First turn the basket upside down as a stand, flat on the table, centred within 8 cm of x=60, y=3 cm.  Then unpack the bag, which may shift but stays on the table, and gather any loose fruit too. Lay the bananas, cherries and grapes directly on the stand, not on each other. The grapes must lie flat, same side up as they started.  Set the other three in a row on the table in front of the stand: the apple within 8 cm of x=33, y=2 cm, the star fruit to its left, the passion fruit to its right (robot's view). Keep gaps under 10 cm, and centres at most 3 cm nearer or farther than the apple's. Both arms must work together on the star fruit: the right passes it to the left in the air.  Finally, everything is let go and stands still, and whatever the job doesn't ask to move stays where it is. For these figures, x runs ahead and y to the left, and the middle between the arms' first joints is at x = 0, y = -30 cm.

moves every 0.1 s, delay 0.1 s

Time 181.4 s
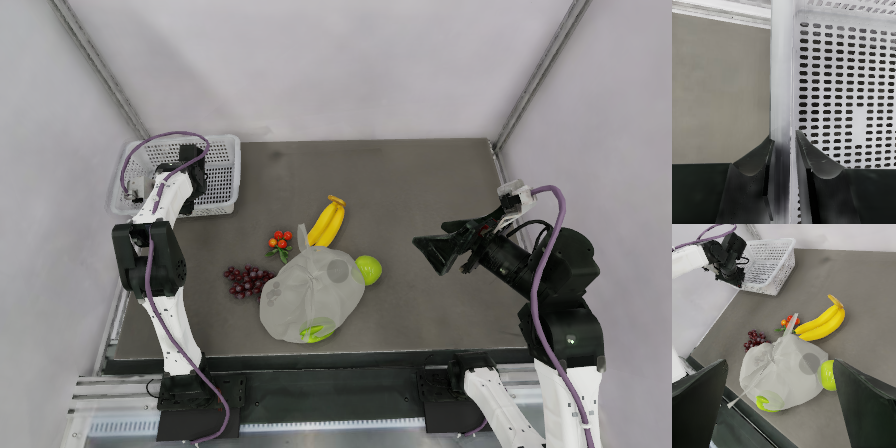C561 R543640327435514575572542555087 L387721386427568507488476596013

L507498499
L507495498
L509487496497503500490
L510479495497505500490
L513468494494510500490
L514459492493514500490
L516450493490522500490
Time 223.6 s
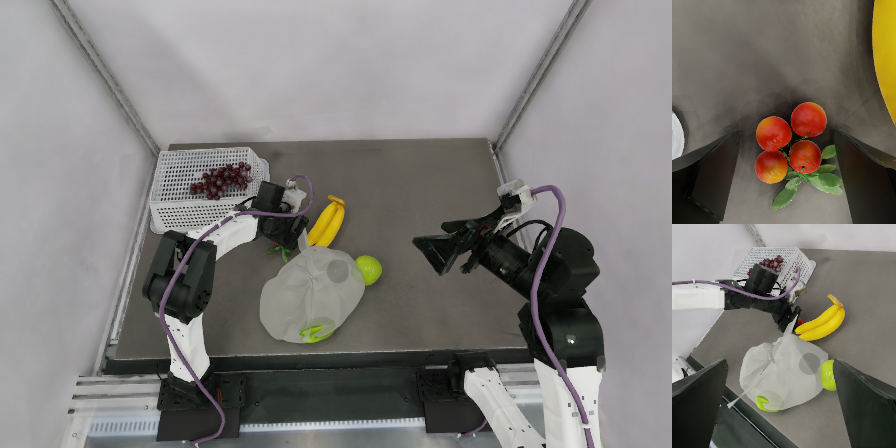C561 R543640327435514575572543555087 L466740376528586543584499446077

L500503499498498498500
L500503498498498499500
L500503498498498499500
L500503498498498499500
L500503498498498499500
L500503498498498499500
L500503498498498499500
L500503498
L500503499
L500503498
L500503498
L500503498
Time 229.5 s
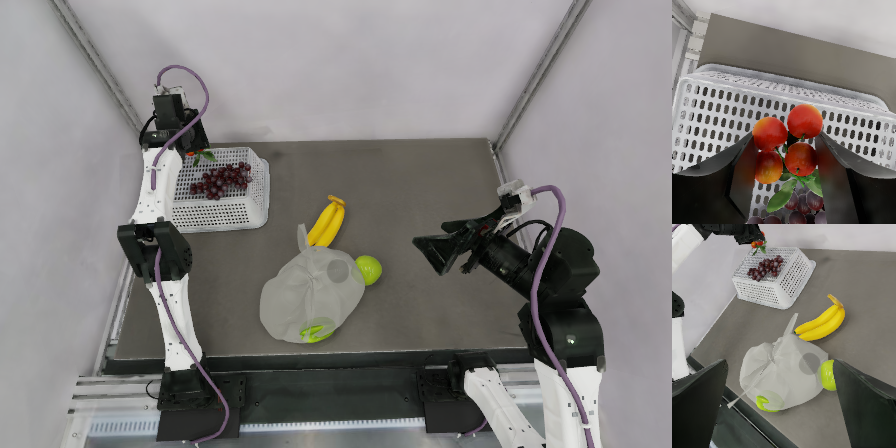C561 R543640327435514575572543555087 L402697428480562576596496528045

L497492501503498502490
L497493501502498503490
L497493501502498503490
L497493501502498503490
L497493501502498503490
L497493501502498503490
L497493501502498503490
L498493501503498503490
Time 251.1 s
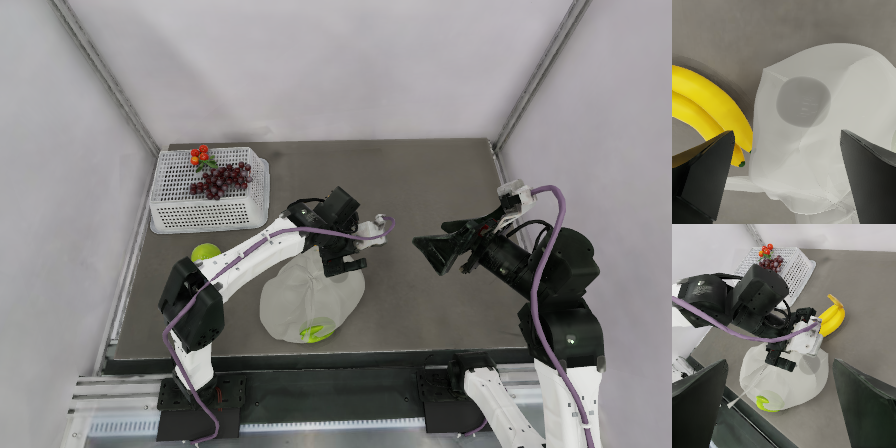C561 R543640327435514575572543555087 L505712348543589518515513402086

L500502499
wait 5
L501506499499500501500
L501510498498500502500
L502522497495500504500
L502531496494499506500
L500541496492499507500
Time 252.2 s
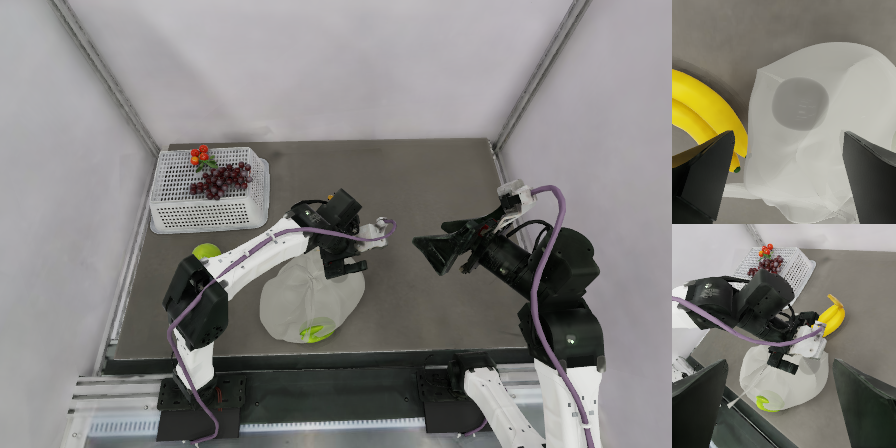C561 R543640327435514575572543555087 L505716348540590515514510402086

L499546494491498509500
L497543495492498508500
L497538496493498507500
L497526497495498505500
L498517499497497503500
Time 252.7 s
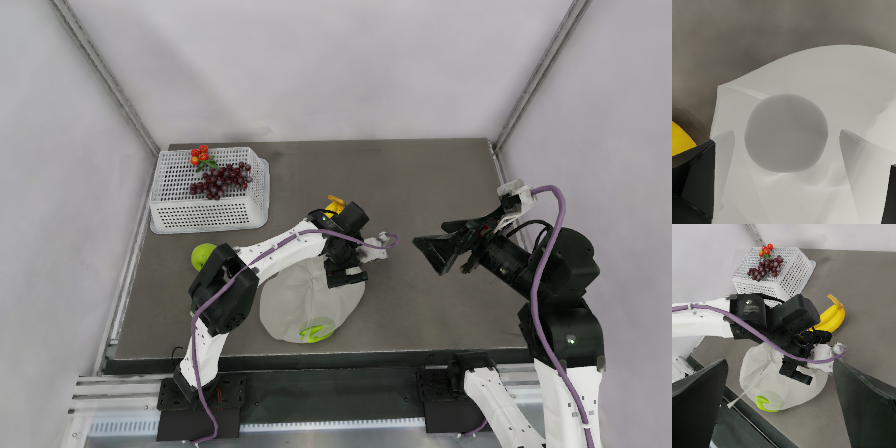C561 R543640327435514575572543555087 L504734345529595504513500401086

L499508500498497501500
L500503501
L501500502500497500460
L501499502500497499460
L500500502500497499460
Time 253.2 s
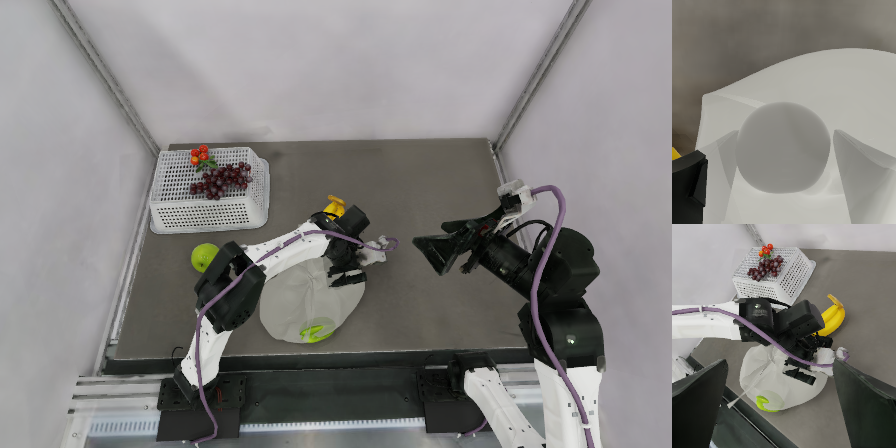C561 R543640327435514575572543555087 L504737345527596502513499401069

L500500501500497500460
L500500501500497500460
L500500501500497500460
L500497502500498499490
L501493502501498498490
L502482504503498496490
L504471506505499494490
L505451508509498490490
L505431510513498486490
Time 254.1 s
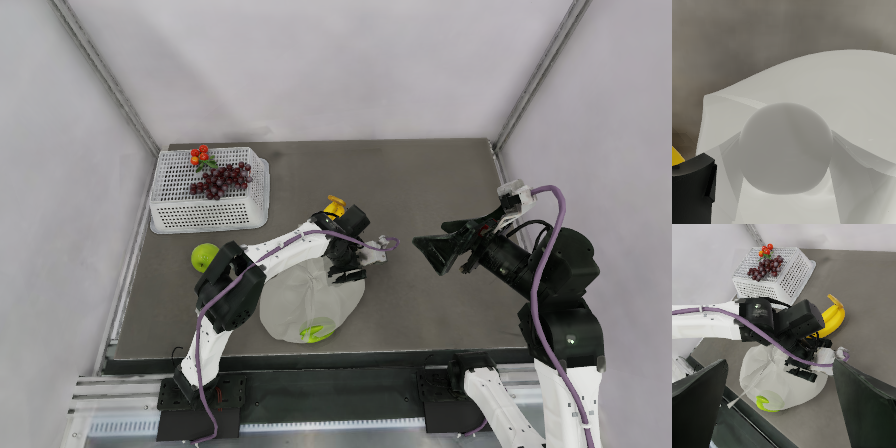C561 R543640327435514575572543555087 L504737345528596502513499401062

L496414514516493483490
L485408517516489482490
L462425520513479484490
L440447523508470488490
L418474524503459491490
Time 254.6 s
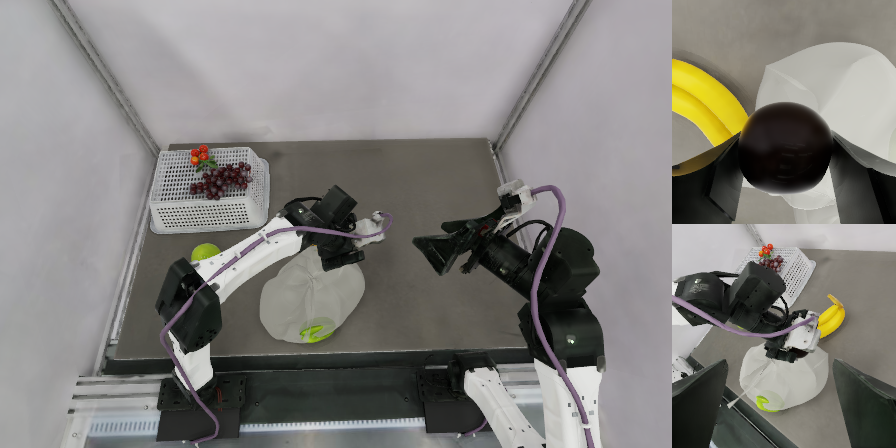C561 R543640327435514575572543555087 L499708350544587523526512404062

L409488524501452492490
L405498518500448492490
L405501514501446491490
L411503508503447490490
L416504504504448490490
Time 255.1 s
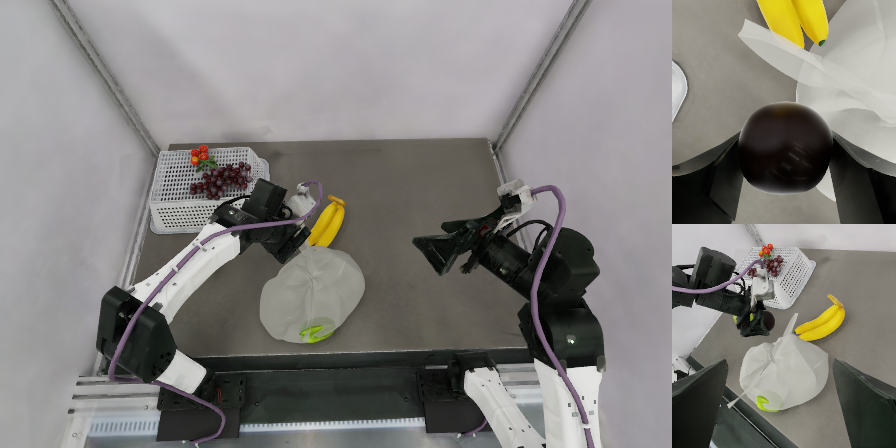C561 R543640327435514575572543555087 L467708354532586540571506430062

L430510500503454492490
L441515499502459494490
L458521499500469497490
L469525498497476499490
L479520500498483500490
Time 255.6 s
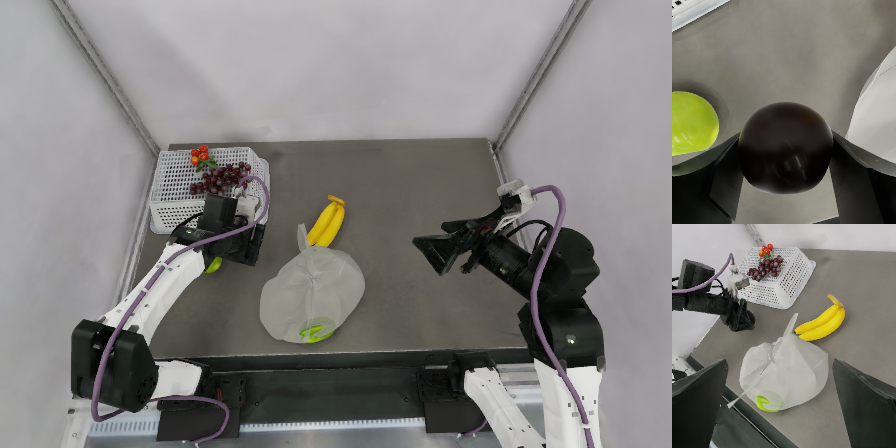C561 R543640327435514575572543555087 L443716350515586548596499473062

L484517502499488501490
L487514502499491502490
L489511501500493502490
L490507501501494502490
L490505501502494502490
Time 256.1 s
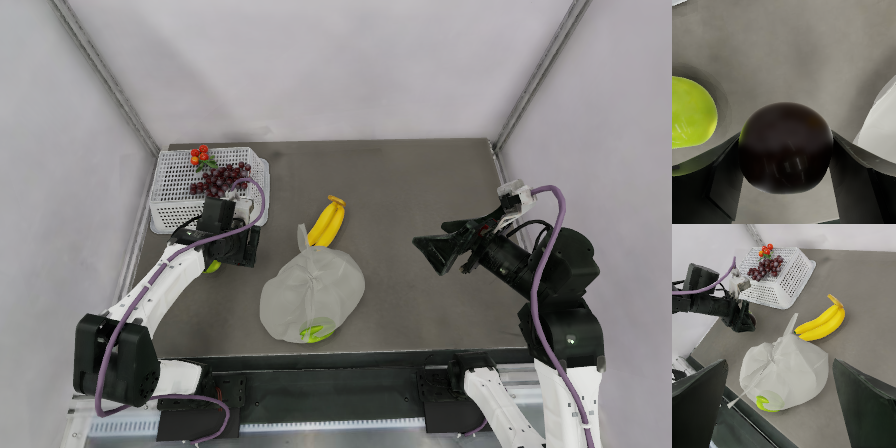C561 R543640327435514575572543555087 L442718351512587547598497479062

L490505501501495502490
L490505501501495502490
L490505501501495502490
L490505501501495502490
L490505501501495502490
L490505501501495502490
L490505501501495502490
L490505501501495502490
L491505500501496502490
L494503500501497502490
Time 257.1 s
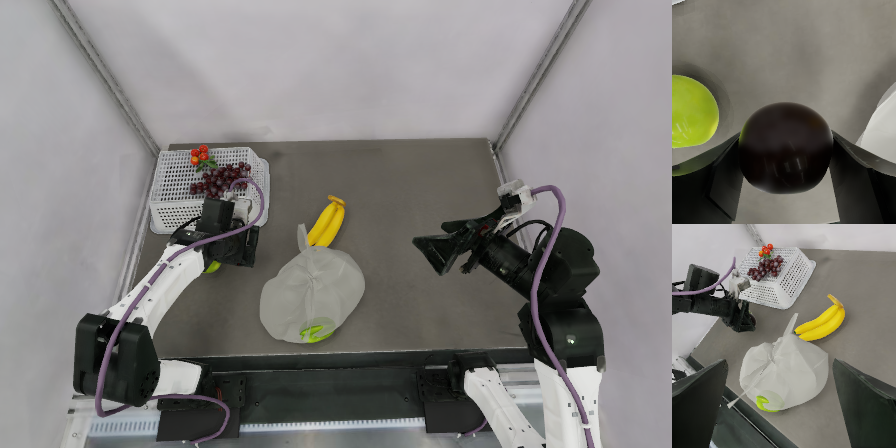C561 R543640327435514575572543555087 L440720351510587547598498482062

L497500501
L499498501
L500498501
hold
hold
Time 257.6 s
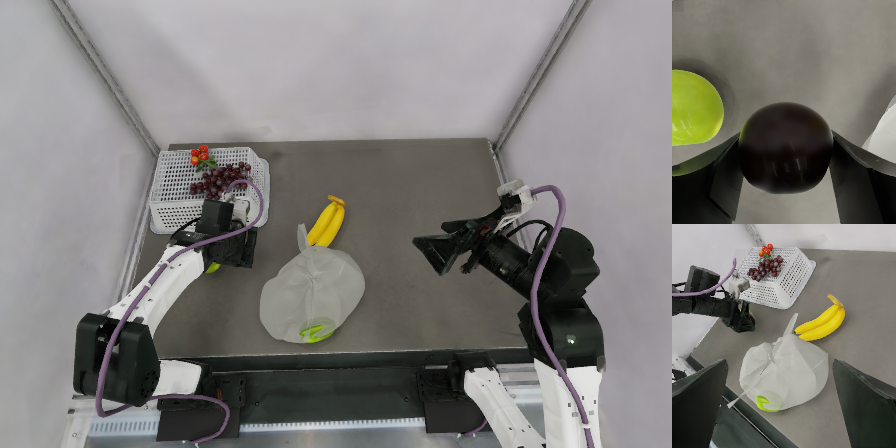C561 R543640327435514575572543555087 L439720351509587548599499484062

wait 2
R497504503500498498500 L500502500500500500490
R494508506500496496500 L500506499498500500490
R484520513500491491500 L500515498495500501490
R476531520500486486500 L500524496492500502490
R463547525501480480500 L499534494488500503490
R456557527502477476500 L499539491486500503490
R448565521506473473500 L499535491487501503490
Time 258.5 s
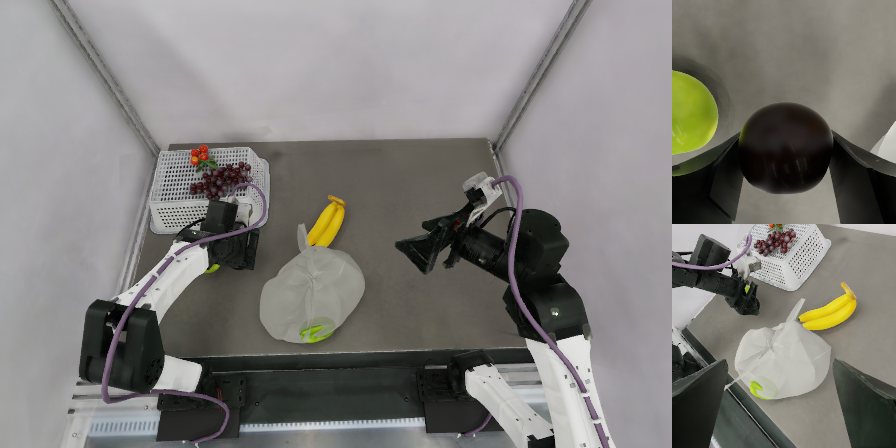C561 R534649331425524562566536566087 L439727350507591541599499484062

R444567514510470472500 L499530491489501502490
R443568503514467472500 L499521492492501502490
R442568494517465473500 L499516493494501501490
R444568484519463475500 L499510495496501501490
R444571477520462476500 L500507495496501501490
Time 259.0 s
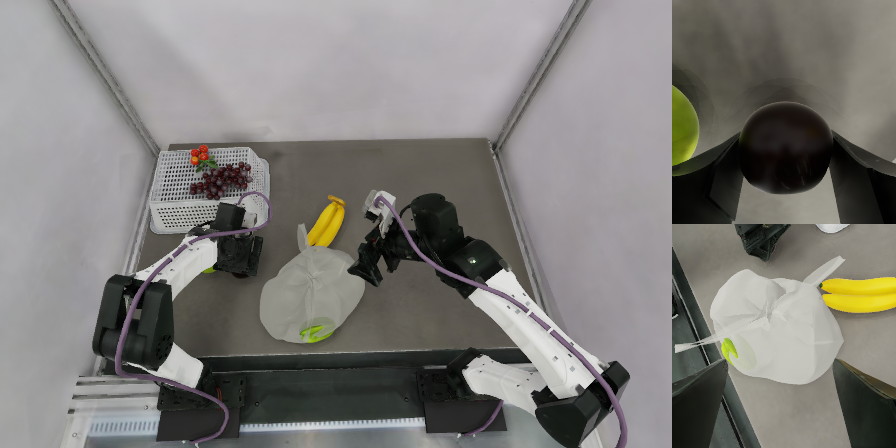C561 R508681330419552525536510593087 L439736348505595531599500484062

R449573468520460478500 L500505496497501501521
R453573462520459479500 L500504496497501500521
R463565461519461482500 L500501497498501500519
R470557463518464485500 L500498498499501500500
R481541473515473490500 L500488501503501499500
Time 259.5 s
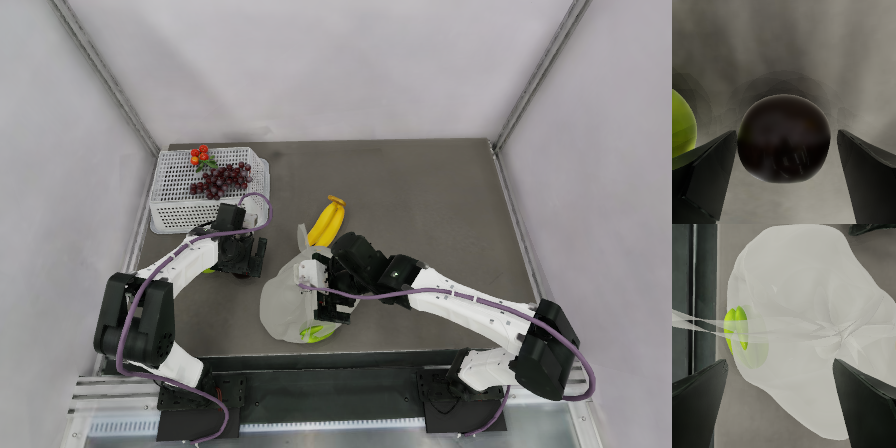C561 R492706315429570498489492599087 L439736348505595530599500484082

R488529481512480494500 L501477504507500498500
R495516491508488497500 L502459507514500497500
R498508497506494499500 L502443510519500496500
R500505499503497500500 L501438508521500495500
R501505498 L501442504519501495500
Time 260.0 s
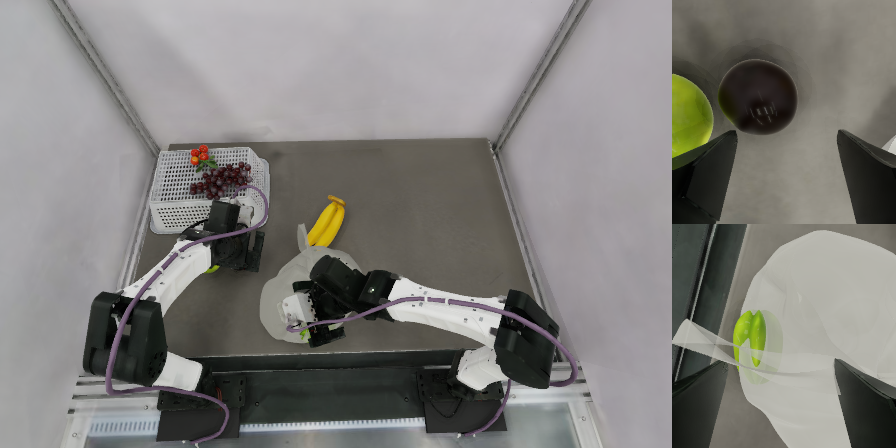C561 R487715309434575492469482593087 L439726351507590543599499484082

R501505497 L500457501514501497500
R501504497 L500470499509500498500
R502504496 L499484498504500499500
R502504496 L499492497
R502504496 L500495497
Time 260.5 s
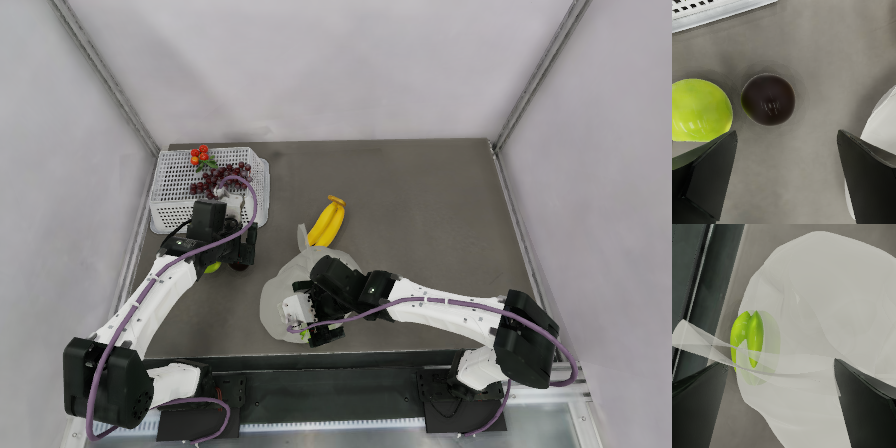C561 R487715309434575493468481593087 L439712352510581558599499484082

R502504496 L500495497
R502504496 L499495497
R502504496 L499495497
R502504497 L500495497
R501502497 L499495497
L499495497
L499495497
